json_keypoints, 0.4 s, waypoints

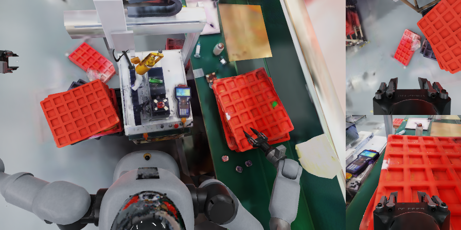R 274 -579 126, 72 28 -63, 36 -93 0, 46. L 591 606 248, 47 0 -88, -87 17 -46, 48. Camera 156 4 1161, 19 -14 -97, -2 -99 13
{"right": {"points": [187.4, -612.8, 202.3, 262.0, -548.5, 126.2, 285.7, -609.9, 126.1]}, "left": {"points": [535.3, 605.3, 354.0, 561.6, 611.6, 232.2, 621.3, 600.1, 263.7]}}

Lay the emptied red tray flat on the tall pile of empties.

{"right": {"points": [191.2, -611.3, 188.6, 266.0, -548.3, 112.3, 288.9, -607.5, 112.2]}, "left": {"points": [535.3, 605.1, 354.0, 561.8, 611.4, 232.2, 621.3, 599.9, 263.7]}}
